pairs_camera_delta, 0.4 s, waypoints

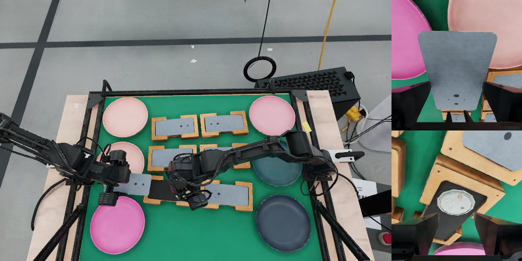R -44 218 928, -37 53 76, 37 84 -40, 48. L -250 187 897, 43 42 80, 7 -90 43, 73. Camera 989, -2 -42 -91

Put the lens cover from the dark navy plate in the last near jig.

R: position x=+14 y=-6 z=-15 rotation rx=+0.2 ry=-0.1 rz=+0.4 grip=-48 | L: position x=+0 y=+0 z=+0 rotation rx=+0.0 ry=-0.3 rz=+0.2 grip=-40
